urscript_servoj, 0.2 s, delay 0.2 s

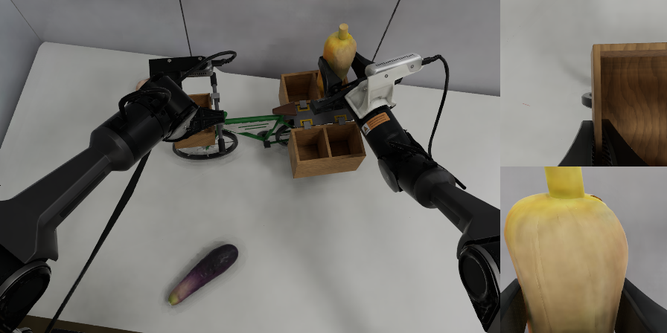R joints 17 120 -69 -17 -45 11, 542 -87 216, 86 50 -7, 50 -86 -1, 46. L joints -27 105 -84 21 62 -50, 395 180 181, 31 17 -94, 27 -96 -8, 3. Camera 76 7 865, 36 5 -93, 13 -99 0
servoj([0.2933, 2.0883, -1.2029, -0.2997, -0.7909, 0.1857]) # right
rq_move(138) # right
servoj([-0.4674, 1.8290, -1.4740, 0.3583, 1.0872, -0.8693]) # left
rq_move(248) # left

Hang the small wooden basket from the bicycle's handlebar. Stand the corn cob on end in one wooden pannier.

servoj([0.2921, 2.1004, -1.1987, -0.2855, -0.7893, 0.1758]) # right
rq_move(191) # right
servoj([-0.4713, 1.8259, -1.4656, 0.3576, 1.0847, -0.8697]) # left
rq_move(255) # left
